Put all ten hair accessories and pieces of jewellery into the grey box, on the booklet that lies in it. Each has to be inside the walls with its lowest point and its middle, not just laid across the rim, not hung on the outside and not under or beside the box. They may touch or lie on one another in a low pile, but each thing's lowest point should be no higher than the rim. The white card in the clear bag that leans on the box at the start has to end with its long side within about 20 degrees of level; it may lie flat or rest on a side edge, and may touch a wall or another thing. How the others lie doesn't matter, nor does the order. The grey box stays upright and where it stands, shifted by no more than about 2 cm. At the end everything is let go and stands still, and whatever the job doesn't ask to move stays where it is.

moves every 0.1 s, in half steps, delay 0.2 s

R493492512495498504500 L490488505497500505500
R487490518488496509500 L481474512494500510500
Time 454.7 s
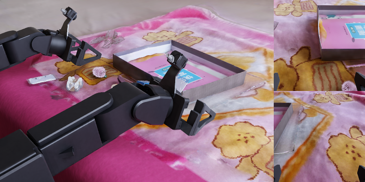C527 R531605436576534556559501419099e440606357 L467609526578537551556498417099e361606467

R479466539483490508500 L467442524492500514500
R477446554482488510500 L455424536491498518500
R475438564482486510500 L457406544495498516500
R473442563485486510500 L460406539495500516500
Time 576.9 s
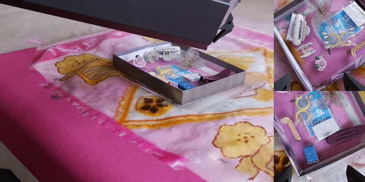C527 R538588488491589544598501518069e521533395 L503587531544590504510500400069e404546538

R501492503
R501496503
hold
hold
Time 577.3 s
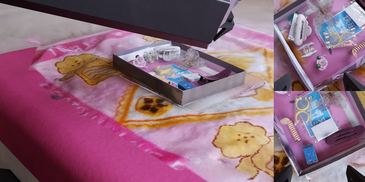C527 R539587489491589544598501518069e521533395 L503587532544590504510500400069e404546538

hold
hold
hold
hold
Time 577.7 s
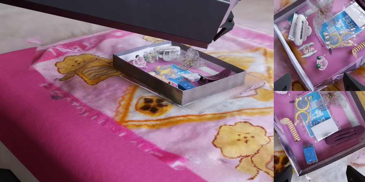C527 R539587489491589544598501518069e521533395 L503587532544589504510500400069e404546538

hold
hold
hold
hold
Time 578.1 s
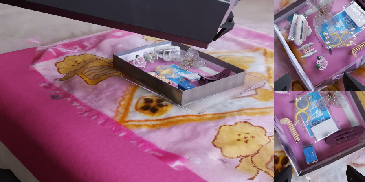C527 R539587489491589544598501518069e521533395 L503587531544589504510500400069e404546538

hold
hold
hold
hold
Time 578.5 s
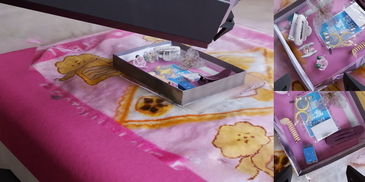C527 R539587489491589544598501518069e521533395 L503587532544589504510500400069e404546538

done
